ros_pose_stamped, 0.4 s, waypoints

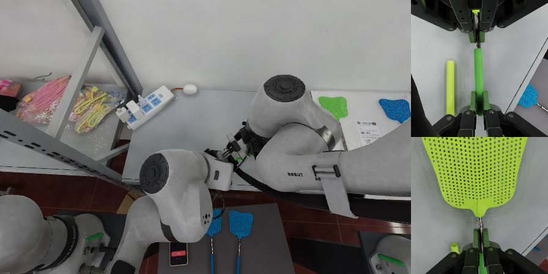R 300 -50 40, 1 -1 -100, -82 -57 -1, 9. L 241 34 38, 30 -42 -86, -82 -57 -1, 12. Camera 66 71 654, 42 6 -91, 7 -100 -3
right_pose: {position: {x: 0.2997, y: -0.0499, z: 0.0403}, orientation: {x: 0.886, y: -0.463, z: 0.009, w: 0.001}}
right_gripper: {position: 0.0086}
left_pose: {position: {x: 0.2411, y: 0.0343, z: 0.0384}, orientation: {x: 0.854, y: -0.446, z: 0.238, w: 0.120}}
left_gripper: {position: 0.0122}

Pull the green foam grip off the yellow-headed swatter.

right_pose: {position: {x: 0.3351, y: -0.0989, z: 0.0416}, orientation: {x: 0.887, y: -0.461, z: 0.010, w: 0.003}}
right_gripper: {position: 0.0002}
left_pose: {position: {x: 0.2381, y: 0.0393, z: 0.0334}, orientation: {x: 0.859, y: -0.442, z: 0.229, w: 0.119}}
left_gripper: {position: 0.0000}
